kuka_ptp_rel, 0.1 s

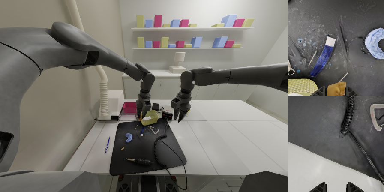R joints 34 -62 -112 -115 6 -20 78, 325 -228 179, 0 0 -100, 85 53 0, 23. L joints -45 13 130 -86 -18 -14 -66, 360 54 170, 3 14 -99, -27 95 13, 21. Base. Camera -118 26 646, 86 0 -50, 0 -100 0

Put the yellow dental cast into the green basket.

R: GRIP(22.7)
L: PTP_REL {A1 1.23, A2 -0.86, A3 -1.07, A4 4.07, A5 5.33, A6 -11.59, A7 1.76}
L: GRIP(9.3)
